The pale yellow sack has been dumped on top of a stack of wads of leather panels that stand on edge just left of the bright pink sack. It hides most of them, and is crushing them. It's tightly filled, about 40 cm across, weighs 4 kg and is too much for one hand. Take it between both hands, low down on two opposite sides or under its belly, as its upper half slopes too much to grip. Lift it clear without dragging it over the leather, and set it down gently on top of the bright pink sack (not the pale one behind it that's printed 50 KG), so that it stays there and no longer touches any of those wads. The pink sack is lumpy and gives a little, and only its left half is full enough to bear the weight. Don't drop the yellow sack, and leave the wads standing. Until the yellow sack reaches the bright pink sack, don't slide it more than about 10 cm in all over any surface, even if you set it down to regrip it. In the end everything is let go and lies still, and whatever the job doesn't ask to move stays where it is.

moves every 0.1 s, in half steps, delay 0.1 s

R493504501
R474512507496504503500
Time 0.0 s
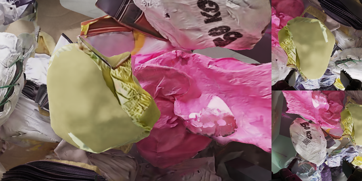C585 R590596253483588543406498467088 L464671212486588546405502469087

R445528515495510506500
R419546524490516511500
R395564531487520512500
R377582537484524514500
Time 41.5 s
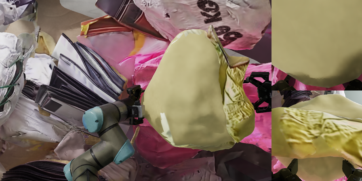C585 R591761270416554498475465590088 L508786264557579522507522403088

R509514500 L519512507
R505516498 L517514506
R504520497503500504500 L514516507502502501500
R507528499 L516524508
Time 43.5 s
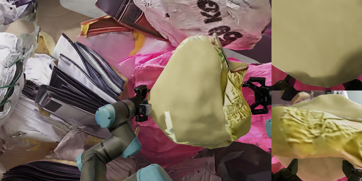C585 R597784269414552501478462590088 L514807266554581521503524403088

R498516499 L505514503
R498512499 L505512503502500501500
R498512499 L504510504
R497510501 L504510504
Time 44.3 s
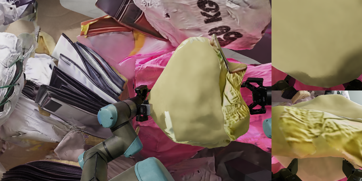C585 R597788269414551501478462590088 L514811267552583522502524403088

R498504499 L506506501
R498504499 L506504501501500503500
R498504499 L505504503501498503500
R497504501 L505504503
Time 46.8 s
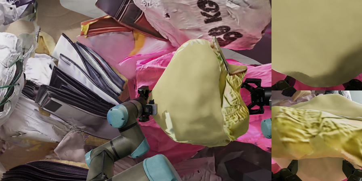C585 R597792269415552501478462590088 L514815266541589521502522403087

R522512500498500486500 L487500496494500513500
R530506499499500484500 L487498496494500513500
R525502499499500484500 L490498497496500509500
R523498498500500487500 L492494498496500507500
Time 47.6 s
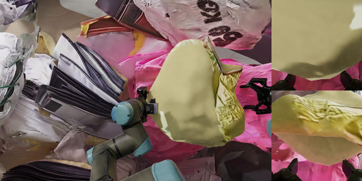C585 R605792269424566501472466590088 L510815264531594515499516401087

R496502500 L509512504
R509496500 L506508501
L504504500
L496496496
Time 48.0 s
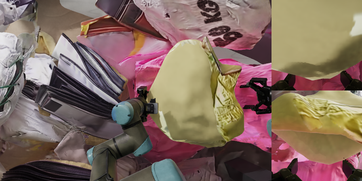C585 R605792269424565501472466590088 L510815264531594516500517401088

L504504500
L504504500
L505504503
hold
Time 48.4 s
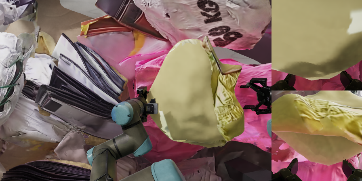C585 R605792269424565501472466590088 L510816264531594516500517401088

hold
R523482498499500484500 L490478497498500504500
R548464497498502468500 L479454494498500508500
R552432499501500462500 L473410491498500508500
R540422500500500469500 L477388493
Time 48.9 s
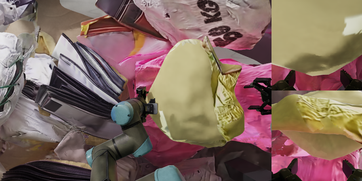C585 R610789268432574500469471590088 L508810264529595515499516401088

R521412502500498478500 L484370496
R515414501500500482500 L486374497
R504444502503500490500 L492420498
R501474503 L496466500
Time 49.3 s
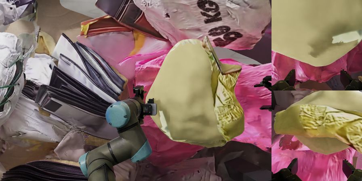C585 R615774268444583500465476590088 L505789263528595515499516401088

hold
hold
hold
hold
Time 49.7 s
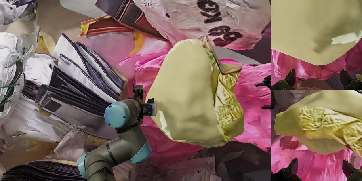C585 R615773268445583501465476590088 L505786262528595515499516401088

hold
hold
hold
hold
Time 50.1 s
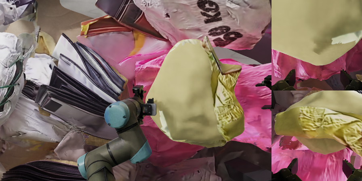C585 R615773268445583501465476590088 L505787263528595515499516401088

hold
hold
hold
hold
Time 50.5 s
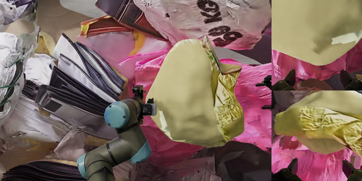C585 R615773268445583501464476590088 L505787263528595515499516401088

hold
hold
hold
hold
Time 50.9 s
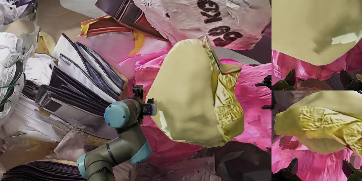C585 R615773268445583501464476590088 L505787263528595515499516401088

done
